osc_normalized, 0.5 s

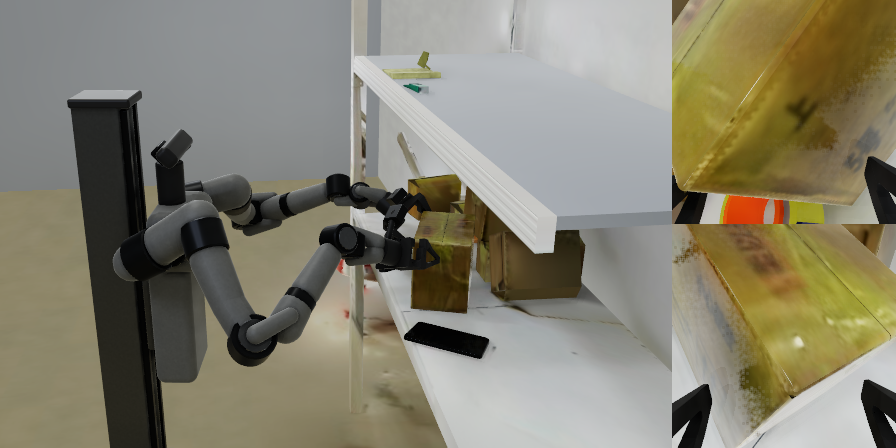R 579 17 121, 72 55 -42, 69 -64 34, 90. L 603 223 111, 74 -48 -47, -67 -48 -57, 89. Base. Camera 424 -1641 814, -2 94 -34, 100 2 0

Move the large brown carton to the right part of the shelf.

[0.038, 0.047, -0.022, -0.014, 0.007, -0.001, -0.98, 0.017, -0.060, -0.018, -0.007, 0.005, 0.008, -0.99, 0.000, 0.000, 0.000]
